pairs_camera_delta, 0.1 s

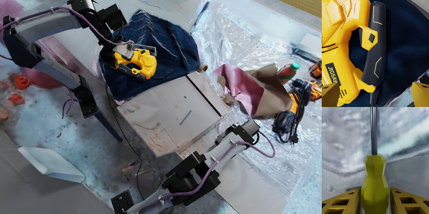R 295 192 762, 12 37 92, 54 75 -37, 26. L -183 -222 733, 24 37 90, -40 88 -26, 72. Camera 776, 0 -45 -89

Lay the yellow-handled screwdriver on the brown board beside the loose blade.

R: position x=-1 y=-14 z=-30 rotation rx=+0.1 ry=+0.1 rz=+0.0 grip=-9 | L: position x=+0 y=+0 z=+0 rotation rx=+0.1 ry=+0.1 rz=+0.0 grip=+1
